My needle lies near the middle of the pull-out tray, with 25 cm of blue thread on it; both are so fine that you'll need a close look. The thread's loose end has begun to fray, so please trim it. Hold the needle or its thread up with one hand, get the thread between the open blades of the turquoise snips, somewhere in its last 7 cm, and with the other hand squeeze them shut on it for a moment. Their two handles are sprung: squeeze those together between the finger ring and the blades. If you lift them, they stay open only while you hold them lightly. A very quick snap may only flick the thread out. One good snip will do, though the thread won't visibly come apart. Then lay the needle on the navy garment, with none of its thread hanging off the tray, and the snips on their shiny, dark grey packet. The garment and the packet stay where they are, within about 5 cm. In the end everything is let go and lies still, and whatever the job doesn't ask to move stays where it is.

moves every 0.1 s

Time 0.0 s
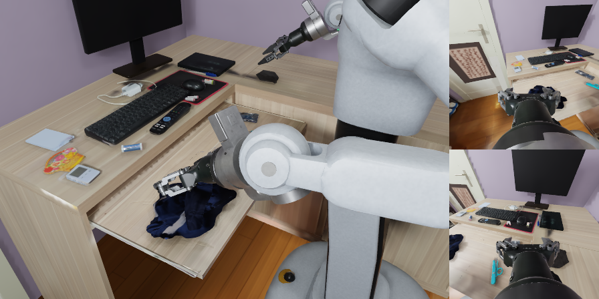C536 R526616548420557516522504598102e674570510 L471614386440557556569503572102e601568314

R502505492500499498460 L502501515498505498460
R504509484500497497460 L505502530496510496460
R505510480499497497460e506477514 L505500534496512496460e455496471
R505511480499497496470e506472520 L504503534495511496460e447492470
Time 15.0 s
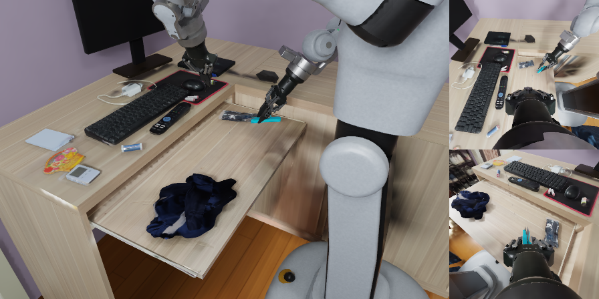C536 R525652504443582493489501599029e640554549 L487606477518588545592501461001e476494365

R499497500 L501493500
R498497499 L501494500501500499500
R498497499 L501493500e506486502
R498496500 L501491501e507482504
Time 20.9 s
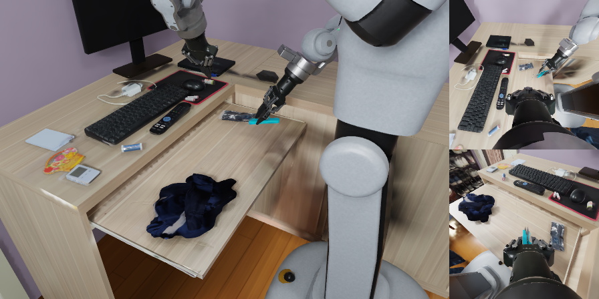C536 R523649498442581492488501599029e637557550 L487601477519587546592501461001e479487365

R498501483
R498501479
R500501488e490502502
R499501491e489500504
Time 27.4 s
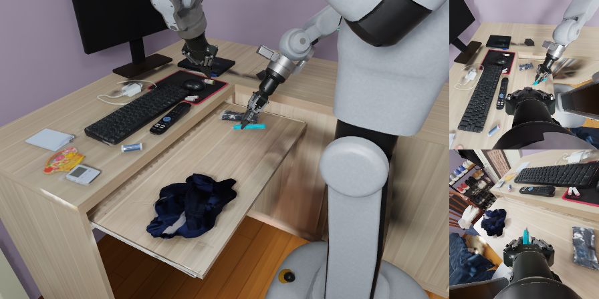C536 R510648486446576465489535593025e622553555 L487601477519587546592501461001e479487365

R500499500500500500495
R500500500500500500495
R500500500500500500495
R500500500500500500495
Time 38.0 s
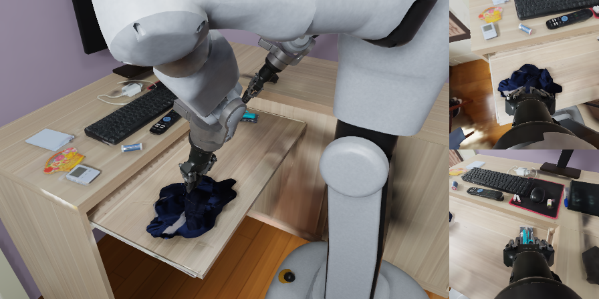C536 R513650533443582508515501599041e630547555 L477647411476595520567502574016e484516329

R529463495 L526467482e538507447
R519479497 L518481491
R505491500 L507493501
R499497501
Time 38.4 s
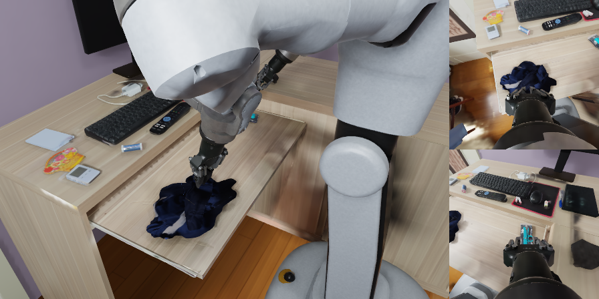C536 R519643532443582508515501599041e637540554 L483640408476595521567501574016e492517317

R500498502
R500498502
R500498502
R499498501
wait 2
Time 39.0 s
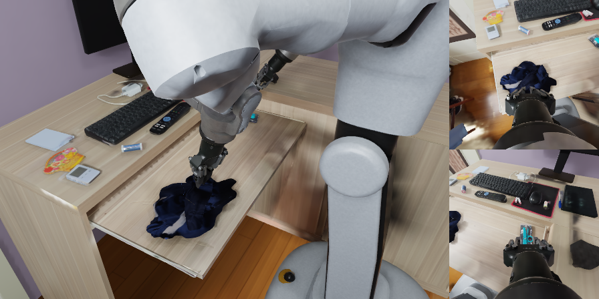C536 R519643532443582508515501599041e637540554 L483640408476595520567501574016e492517317

hold
hold
hold
hold
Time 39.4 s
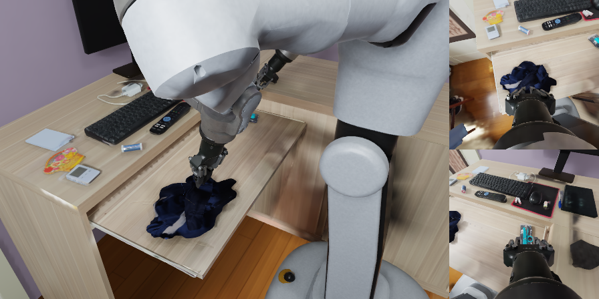C536 R519642532443582508515501599041e637540554 L483640408476595520567501574016e492517317

hold
hold
hold
hold
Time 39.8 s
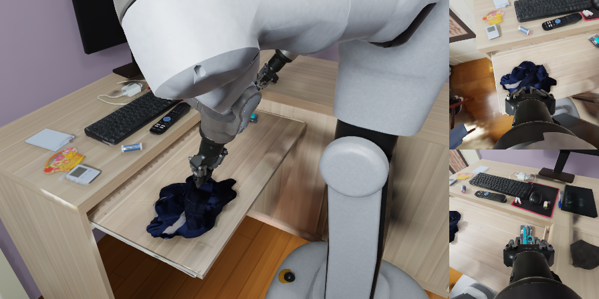C536 R519642532443582508515501599041e637540554 L483640408476595520567501574016e492517317

hold
hold
hold
hold
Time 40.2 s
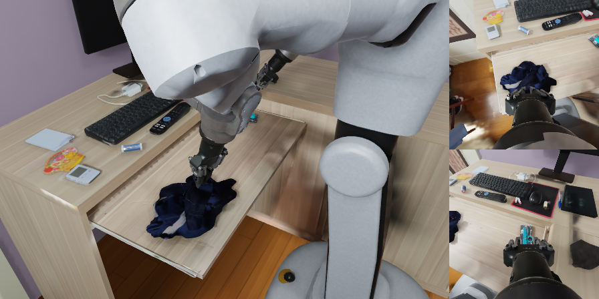C536 R519642532443582508515501599041e637540554 L483640408476595520567501574016e492517317

done
